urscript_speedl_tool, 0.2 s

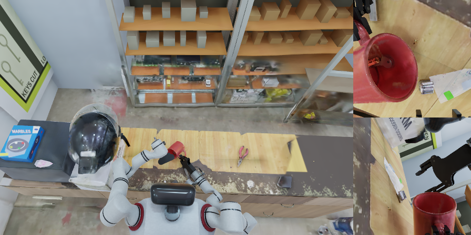R 42 1259 530, -59 10 80, 21 -94 27, 10. L -104 1252 610, -7 88 46, -92 12 -37, 51. Camera 1342, 1 83 55, 100 -1 0

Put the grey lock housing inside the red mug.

speedl(in_tool([0.000, 0.000, 0.000, 0.00, 0.00, 0.00]), a=5) # right
rq_move(255) # right
speedl(in_tool([0.000, -0.009, 0.012, -0.18, 0.11, -0.20]), a=5) # left
rq_move(45) # left
